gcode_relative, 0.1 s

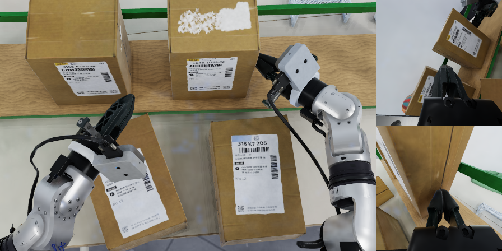R 443 -117 134, 63 74 -23, 77 -63 10, 0. L 332 80 221, 86 -51 -3, -27 -40 -88, 0. Camera 79 -10 912, 30 0 -95, 2 -100 0

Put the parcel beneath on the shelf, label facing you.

T1 G91 G1 X-0.4 Y6.6 Z0.5
T2 G91 G1 X-3.5 Y4.2 Z-0.5 A-0.9 B0.8 C-0.3 S0.0
